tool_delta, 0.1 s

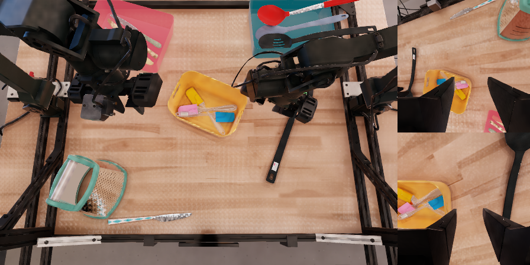R 180 698 264, -13 99 6, 91 15 -40, 32. L -138 558 205, 25 94 -23, -94 29 16, 41. Camera 831, 0 96 27, 100 0 0

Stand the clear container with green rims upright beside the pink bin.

R513520491499501500503 L557531496500532497509
